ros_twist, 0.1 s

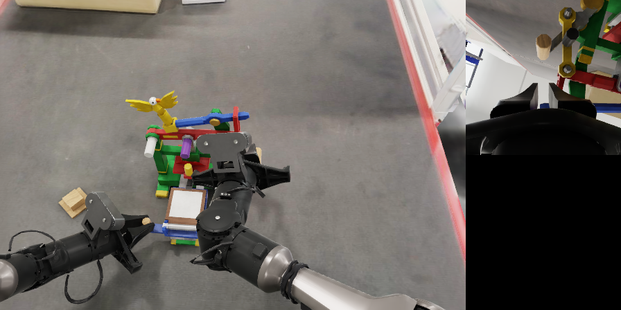R 410 -48 226, 87 -20 -46, 6 95 -30, 13. L 334 156 78, 56 -66 -50, 76 65 0, 16. Camera 22 -23 795, 56 0 -83, 1 -100 0

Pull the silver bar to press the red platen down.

right_twist: {linear: {x: 0.000, y: 0.000, z: 0.000}, angular: {x: 0.00, y: 0.00, z: 0.00}}
right_gripper: {position: 0.012}
left_twist: {linear: {x: 0.092, y: -0.003, z: 0.008}, angular: {x: -0.01, y: -0.02, z: 0.02}}
left_gripper: {position: 0.000}
